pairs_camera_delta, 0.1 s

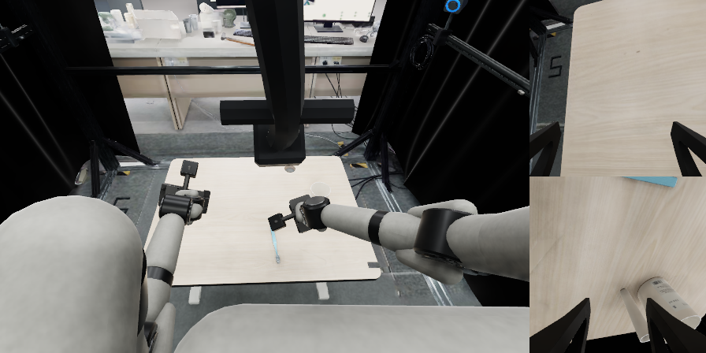R 123 142 850, 5 39 92, -31 -87 39, 45. L -241 61 811, -18 -5 98, 96 19 19, 89. Base. Camera 828, 1 -70 -72

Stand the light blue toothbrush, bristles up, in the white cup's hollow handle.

R: position x=-12 y=+4 z=+2 rotation rx=-2.3 ry=-3.7 rz=-7.1 grip=+1 | base forward=+0 left=+0 turn_left=+0.0
